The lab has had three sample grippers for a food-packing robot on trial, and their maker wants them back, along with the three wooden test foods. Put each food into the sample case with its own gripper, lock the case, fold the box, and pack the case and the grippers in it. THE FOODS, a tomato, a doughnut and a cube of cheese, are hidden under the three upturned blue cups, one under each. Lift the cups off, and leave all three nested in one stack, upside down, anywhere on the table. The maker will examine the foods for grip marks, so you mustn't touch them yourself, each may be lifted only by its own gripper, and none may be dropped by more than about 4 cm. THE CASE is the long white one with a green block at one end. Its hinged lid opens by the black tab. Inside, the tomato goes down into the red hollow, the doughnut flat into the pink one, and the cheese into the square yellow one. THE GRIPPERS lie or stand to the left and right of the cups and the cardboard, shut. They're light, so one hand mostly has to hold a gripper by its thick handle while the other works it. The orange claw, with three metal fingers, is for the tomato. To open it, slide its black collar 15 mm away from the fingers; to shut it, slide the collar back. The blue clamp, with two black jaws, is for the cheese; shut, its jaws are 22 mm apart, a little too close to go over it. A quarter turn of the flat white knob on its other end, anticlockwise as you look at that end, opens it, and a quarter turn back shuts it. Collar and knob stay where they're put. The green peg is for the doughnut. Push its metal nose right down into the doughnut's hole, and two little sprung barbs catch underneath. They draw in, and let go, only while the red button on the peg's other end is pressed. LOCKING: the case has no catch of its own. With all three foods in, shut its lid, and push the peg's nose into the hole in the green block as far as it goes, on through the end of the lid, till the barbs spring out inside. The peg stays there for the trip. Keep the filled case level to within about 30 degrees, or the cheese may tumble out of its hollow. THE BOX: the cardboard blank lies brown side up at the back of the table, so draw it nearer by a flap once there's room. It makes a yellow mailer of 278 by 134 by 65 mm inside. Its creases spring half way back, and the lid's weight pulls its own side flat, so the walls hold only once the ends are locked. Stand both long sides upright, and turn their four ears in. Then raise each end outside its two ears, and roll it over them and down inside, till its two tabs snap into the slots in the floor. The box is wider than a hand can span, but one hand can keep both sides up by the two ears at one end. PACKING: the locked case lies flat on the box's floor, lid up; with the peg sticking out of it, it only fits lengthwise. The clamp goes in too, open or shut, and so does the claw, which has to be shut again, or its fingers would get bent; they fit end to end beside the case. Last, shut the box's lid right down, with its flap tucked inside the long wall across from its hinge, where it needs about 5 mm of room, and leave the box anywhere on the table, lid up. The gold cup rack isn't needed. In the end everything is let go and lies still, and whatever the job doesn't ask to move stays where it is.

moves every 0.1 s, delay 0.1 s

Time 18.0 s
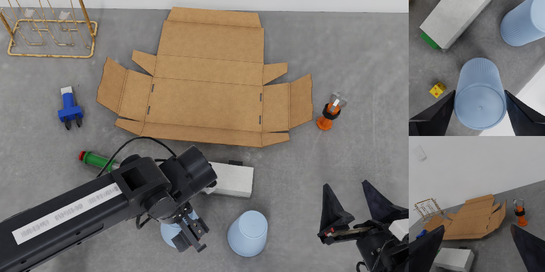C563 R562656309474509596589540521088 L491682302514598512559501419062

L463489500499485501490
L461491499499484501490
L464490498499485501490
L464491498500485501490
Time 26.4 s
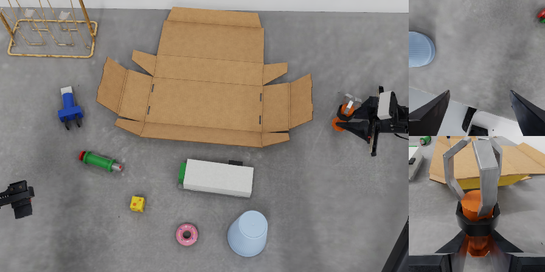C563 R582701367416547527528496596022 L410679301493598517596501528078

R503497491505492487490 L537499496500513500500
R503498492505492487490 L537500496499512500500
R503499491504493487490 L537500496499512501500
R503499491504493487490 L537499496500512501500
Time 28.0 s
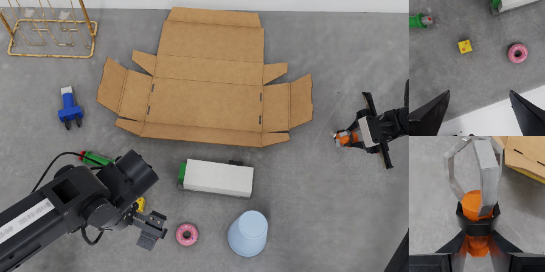C563 R584702354448584512481474595022 L469681299506599515590501457078

R505499495506493487490 L537497501502514500500
R505498496506493487490 L537497502502514500505
R506498496506493486490 L538496501501515500505
R506498495506493487490 L537496501501515500500
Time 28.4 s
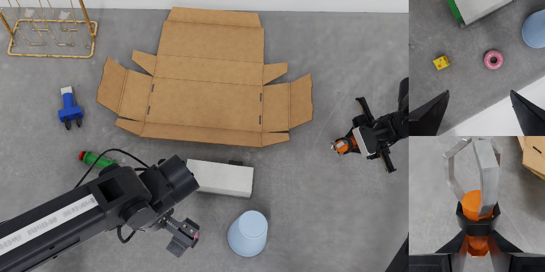C563 R585702351459591512468473591022 L484681299509599515581501441081

R506498495506493487490 L537497500501515500500
R506498495506493486490 L538497499501516499500
R506497496506493486490 L538497499500516499500
R506497497506493487490 L538497499500515500500
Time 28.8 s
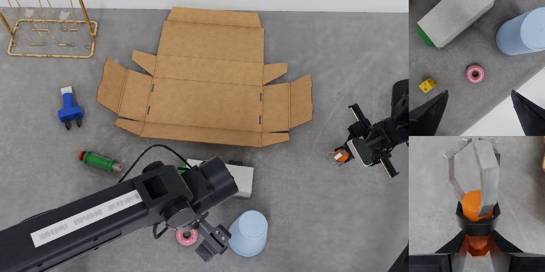C563 R586703348472595513456475586022 L498681299512598514568502427082

R506497496506493487490 L538497498500515500500
R506497496506493487490 L535498497500515501500
R506497497506493486490 L535498498500516501500
R507497498506493487490 L532498498500515501500
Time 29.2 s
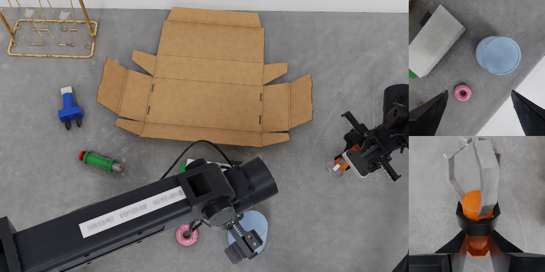C563 R586703345484597516445478580022 L514681299515598512554502416082

R506496499505494489490 L526498497499513501500
R506496500505496491490 L520498497499510501500
R505496501504498493490 L512499497499507501500
R506496498505495489490 L504499498500503501500
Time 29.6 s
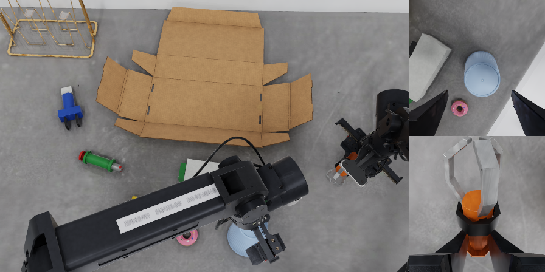C563 R587704342493598518437482575022 L524681299516598510542502409082

R507496495507492485490 L500498498
R507496494508491483490 L499498499
R507496497507492484490 L499498499
R507495500507493486490 L499498499
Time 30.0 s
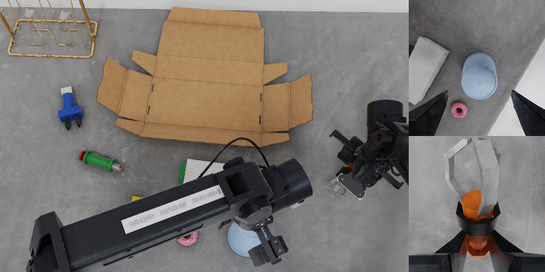C563 R587704339506597522427489568022 L524681299516598509540502409082

R507494499507493487490 L499497499
R507494498507494487490 L500498500
R507494498507494486490
R506494501506496490490
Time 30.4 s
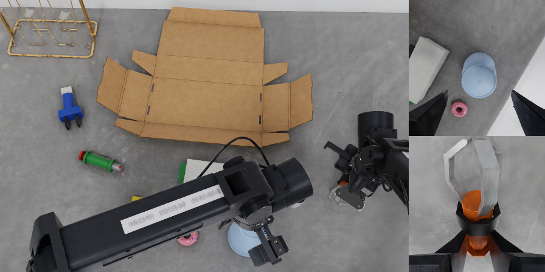C563 R588704336516595528420496560022 L524681298516598509540502408082

R506494504504498495490
R505493506504500497490
R504494505503501498490
R504494505503501498490
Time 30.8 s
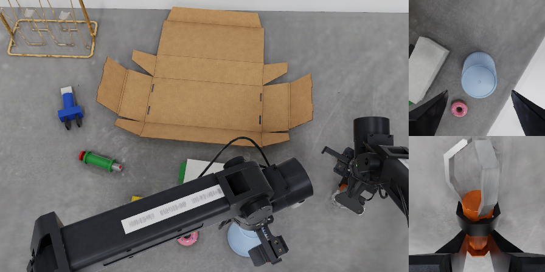C563 R588704335520593530418499557022 L524681298516598509540502408082

R504494504503501498490
R504495504503501498490
R503496503
R501499501
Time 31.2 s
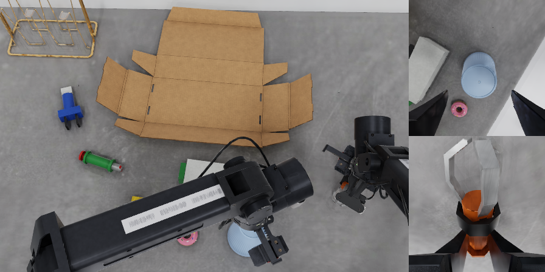C563 R589703337521592532418499557022 L524681298516598509540502408082

hold
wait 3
L502512501
L504525503
L506534504
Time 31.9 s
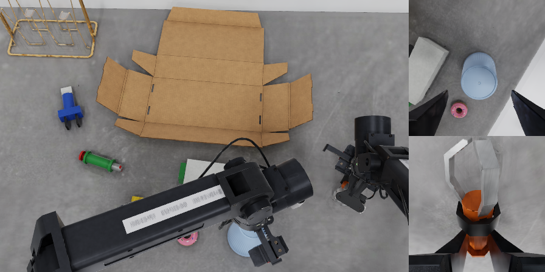C563 R589703337522592533418499558022 L525683298515598509540502408082

L508535504
L507521503500500498469
L504508502500500498469
L502500501500500498481
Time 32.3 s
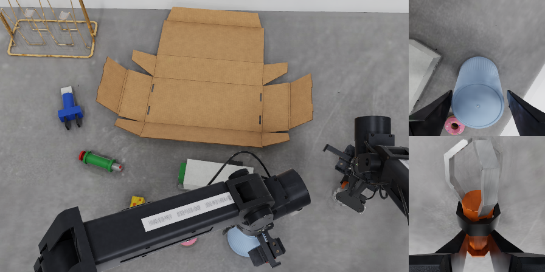C563 R589703337522592533418499558022 L526693299515598509540502408067

L501500500500500499490
L501500500500500499490
L501500500500500499490
L499485500
L497470500
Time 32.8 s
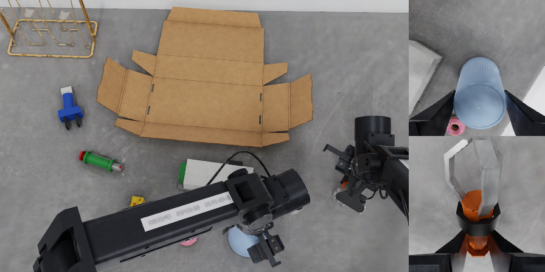C563 R589703337522592533418499558022 L527693299515598509540502408063

L495459499500499500490
R500504500 L480468498499493500490
R500509500 L466480498498489501490
R500512500 L461486500499486502490
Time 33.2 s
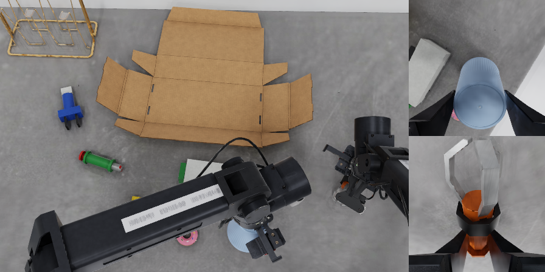C563 R589704337522592533418499558022 L523681300517598510543502410063

R500513500 L462488500499485501490
R500513500 L461490500500485501490
R500513500 L461490500500485500490
R500508500 L460490502500484500490
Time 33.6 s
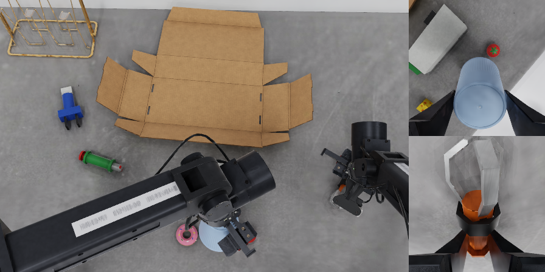C563 R589708336522592533418499558022 L510678299514598511556501417063

R500503501 L461490502500484500490
L461491501500485501490
R500502500499500500518 L460491500500485501490
R500502500499500500518 L459492500500485501490
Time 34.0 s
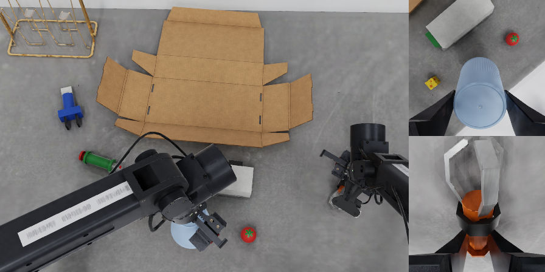C563 R589709336522592533418499558022 L494674300513598514572500431063

R500501500499500500516 L459491500500485501490
R498492497 L459492500500485502490
R496482494 L458492500500484502490
R495476492 L459492500500485502490
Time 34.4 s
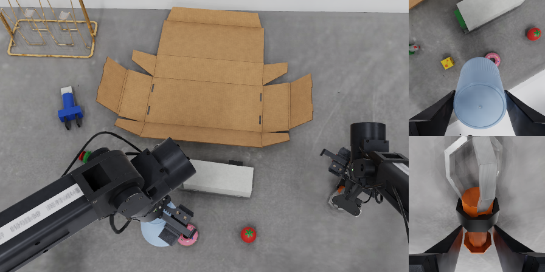C563 R589708336522592533418499558039 L480671300510598516584500445063

R495475492 L459492499500485501490
R495476491 L458493499500485501490
R495476491 L459493499500485502490
R496486493 L460493498500485502490
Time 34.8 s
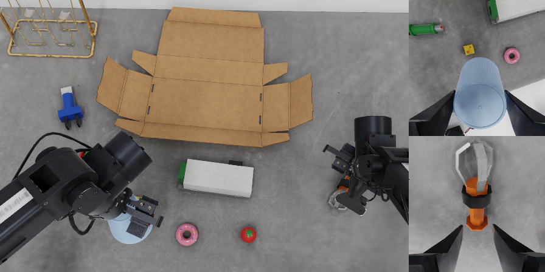C563 R587698334522592533418499557039 L465668301507598517593500462063

R498495495 L459494498500485502490
R499500497 L458493498500486501490
L459494498499486501490
L460494497499487501490
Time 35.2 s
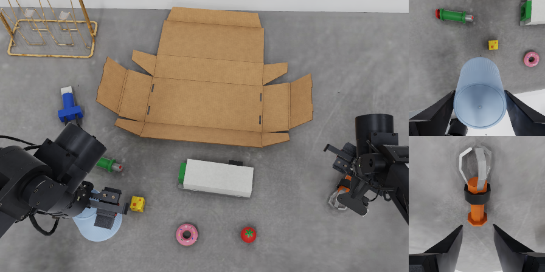C563 R587696333522592532418499558039 L450665302503598519598501481063

L461495496499487501490
L461494496499487501490
L461495497499487501490
L462495497499488500490
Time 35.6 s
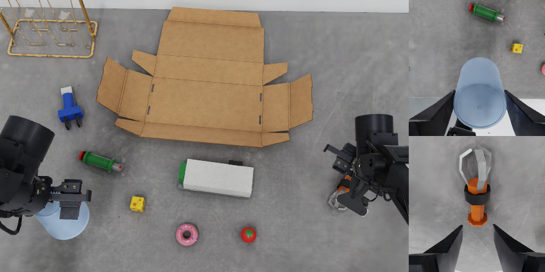C563 R586696333522592532418499558039 L435664302498598518600502500063

L463494497500488500490
L463493497500488500490
L464493498500488500490
L464493498500488500490
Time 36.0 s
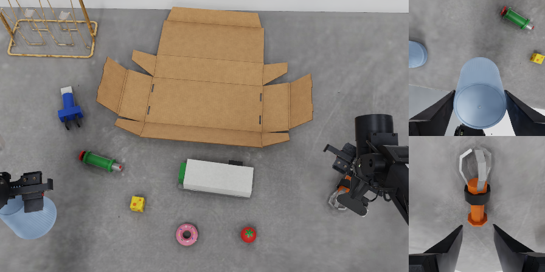C563 R586696333522592532418499558039 L420662301495598517598502519063

L464494498500488500490
L464494498500488500490
L464495498500488500490
L464495498500488500490
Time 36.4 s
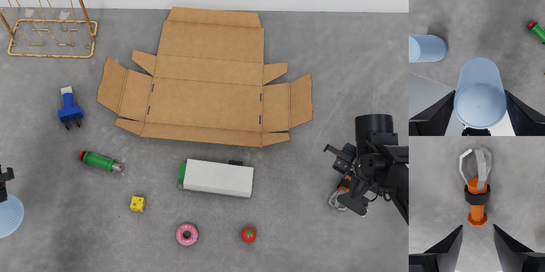C563 R586696333522592532418499558039 L405661301491598516593502536063

L465494499501488500490
L465494500501488500490
L464495501501487500490
L464495501501487500490
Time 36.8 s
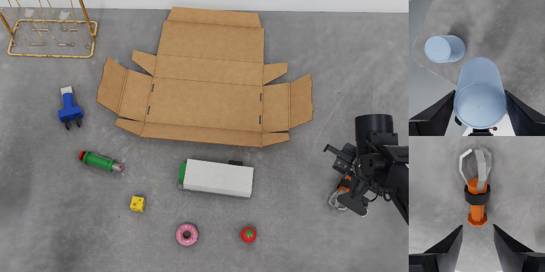C563 R586696333522592532418499558039 L393660301489598514587503550063

L464495501501487500490
L463495501501487500490
L464495501501487500490
L467504500501488500490
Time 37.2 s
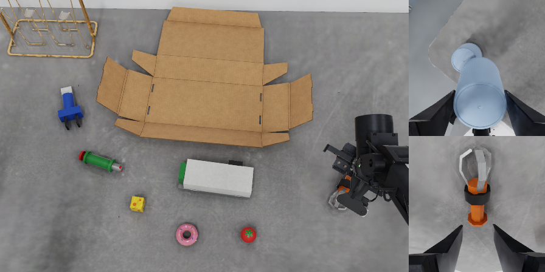C563 R586696333522592532418499558039 L377659301487598511575503566063

L469514500501488500490
L480512501501492500490
L492519501501496500490
L500528501
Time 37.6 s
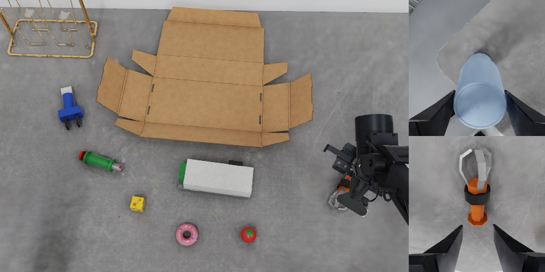C563 R586696333522592532418499558039 L367663301486598510567502574063

L500533501
L499527502
L499520503
L499510502
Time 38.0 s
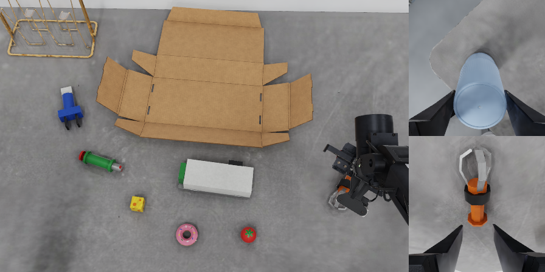C563 R586696333522592532418499558039 L367675301486599510567502575063

L500508502
L500509501
L501511501
L501508501
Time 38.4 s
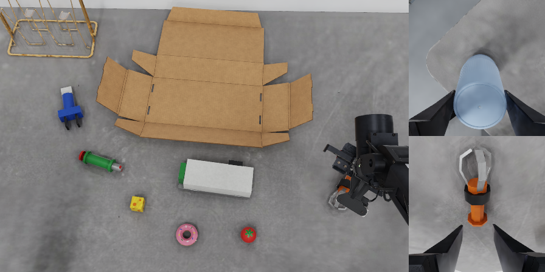C563 R586696333522592532418499558039 L366679301486598510566502575063

L501507501
L501506501
L501506501
L501506501
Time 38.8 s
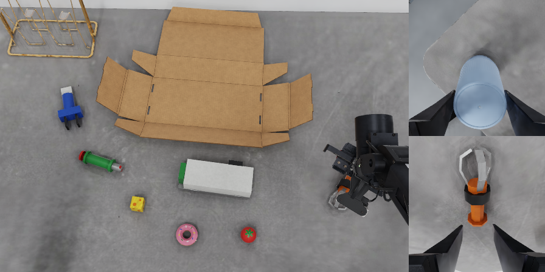C563 R586696333522592532418499558039 L366682301485598510566502575063

L501505500
L500505500
L500505501
L501505501
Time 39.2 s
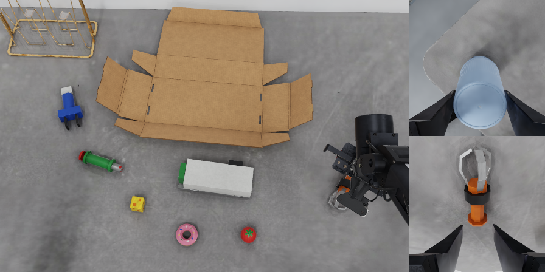C563 R586696333522592532418499558039 L366682301485598511566502575063

L501505501
L501505501
L500504501
L500505500
L501505500
L501504501
L501505501
L501505501
L500504500
L500504500499499499516
L501505501499499499516
L501504500500500499512
L501499500
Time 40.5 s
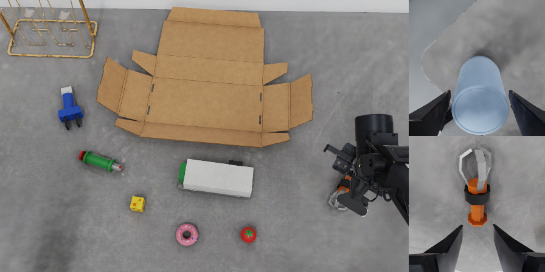C563 R586696333522592532418499558039 L366684301486598510566502575077

L501498500
hold
hold
R492501501498503504496 L504485501
R483502502495506508500 L508470501
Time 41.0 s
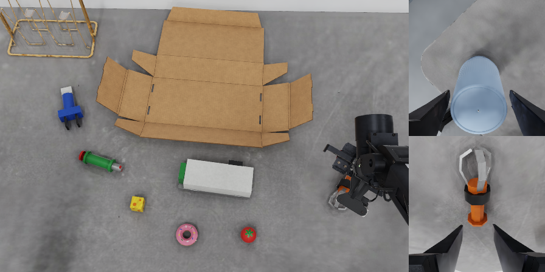C563 R586695333522592532419499558038 L367683301486598511566502575078

R479503502493507510500 L509464502500501500500
R478504500492507511494 L515477512498503499494
R478504499491507511494 L520490523497505498494
R478505499492507511500 L521496528498506499500
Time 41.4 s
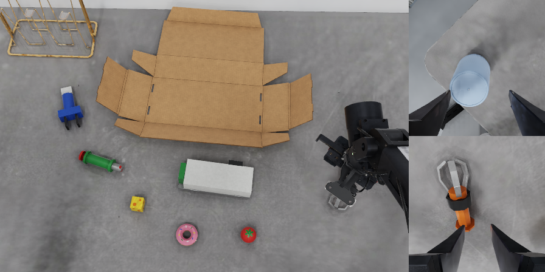C563 R579695335514596525424494564032 L371673305486598511569501572074

R478505498492507511493 L519498529498505500495
R477505498491507511494 L518499530498505500495
R477504499491507511500 L518501530498505500500
R477504499491508511494 L518502529498505500494
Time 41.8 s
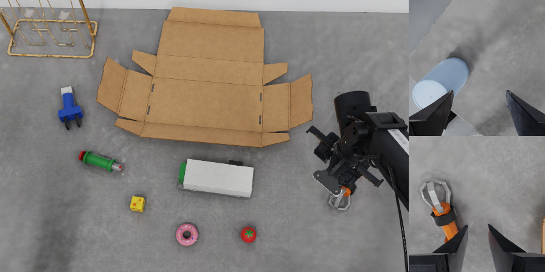C563 R571696336503599515430491571025 L379673317489599511575501566068

R476504499491508512494 L518503530498505500494
R476504499491507512500 L517504530498505500500
R476503499491507511493 L517506530498505500494
R476503499491507511494 L518507530498505500495
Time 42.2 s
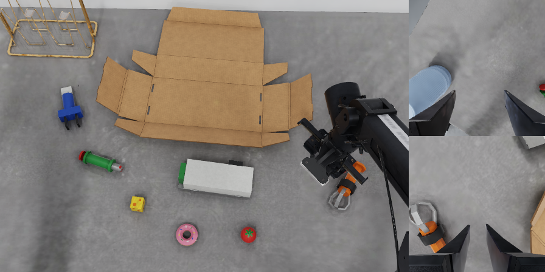C563 R564697337491599507438489577019 L387674329491599511581501559061

R477503499491507511500 L517508529498505500500
R477504498491508512494 L517509530498505500495
R476503499491508512495 L517511530498505500495
R476503499491507511500 L516512529498505500500
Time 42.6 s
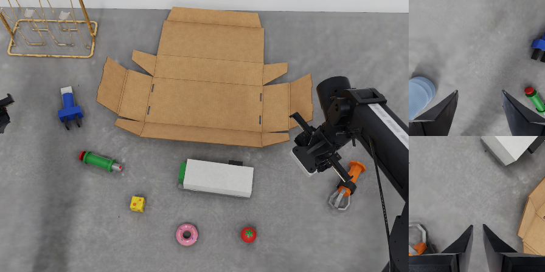C563 R556697338478598499446488583011 L394677341493599510585501552055

R476503500491507511500 L517513528498505500495
R476503499491507512500 L517514529498505501495
R476502499491507512500 L517515528498505500500
R476502500491507512500 L516516528498505500500
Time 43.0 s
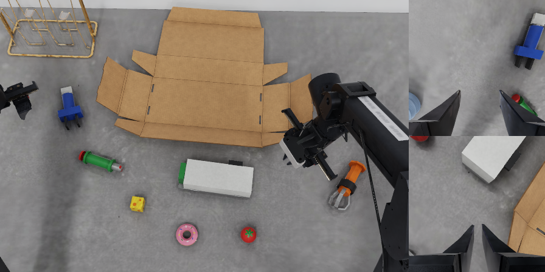C563 R548698339466594493455490588010 L401682353494599509589501546049

R475502500491508512500 L516517528498506500500
R476502500491508511500 L516518527498506500500
R476502501491507511490 L517519526498505500500
R476502502491507512490 L517520526498505500500
